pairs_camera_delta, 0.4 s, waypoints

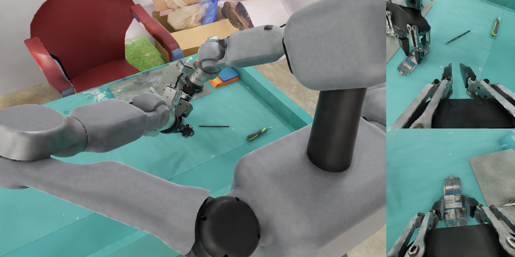R -95 -23 1236, -53 73 43, -39 -66 65, 48. L -10 13 1119, 35 18 92, 84 39 -39, 19. Camera 877, 0 -70 -71

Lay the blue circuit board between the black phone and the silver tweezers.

R: position x=+1 y=-24 z=-24 rotation rx=+0.1 ry=+0.4 rz=+0.2 grip=-17 | L: position x=-1 y=+0 z=+0 rotation rx=+0.2 ry=+0.2 rz=+0.2 grip=-1
